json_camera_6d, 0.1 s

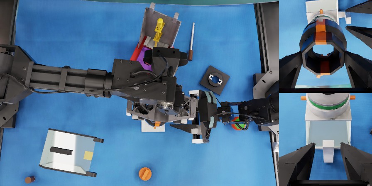R 103 78 746, -87 11 47, -1 -97 22, 33. L 46 50 621, -2 23 97, 100 8 0, 51. Camera 790, 1 -22 -97
{"right": {"position": [0.103, 0.078, 0.746], "rotation": [-0.487, -0.193, -0.852, -0.005, -0.975, 0.224], "gripper": 0.033}, "left": {"position": [0.046, 0.050, 0.621], "rotation": [0.075, -0.971, 0.226, 0.997, 0.077, 0.003], "gripper": 0.051}}

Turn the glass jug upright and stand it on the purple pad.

{"right": {"position": [0.102, 0.078, 0.746], "rotation": [-0.487, -0.193, -0.852, -0.005, -0.975, 0.224], "gripper": 0.033}, "left": {"position": [0.046, 0.050, 0.621], "rotation": [0.075, -0.971, 0.227, 0.997, 0.077, 0.002], "gripper": 0.011}}
